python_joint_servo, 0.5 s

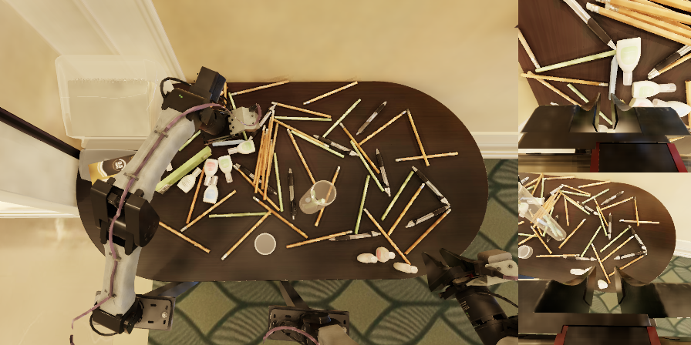R joints -76 95 74 -73 -64 -93, 202 -472 169, 87 24 -44, 27 -96 -1, 37. L joints -18 142 129 -63 16 59, 491 50 37, 14 -34 -93, -98 -20 -7, 21. Camera 195 -85 822, 24 2 -97, 8 -100 0
right.servo_j([-1.325, 1.653, 1.300, -1.276, -1.116, -1.625])
right.gripper.move(0.037)
left.servo_j([-0.319, 2.480, 2.249, -1.094, 0.279, 1.031])
left.gripper.move(0.021)

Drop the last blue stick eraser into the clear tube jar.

left.servo_j([-0.322, 2.487, 2.270, -1.153, 0.303, 1.051])
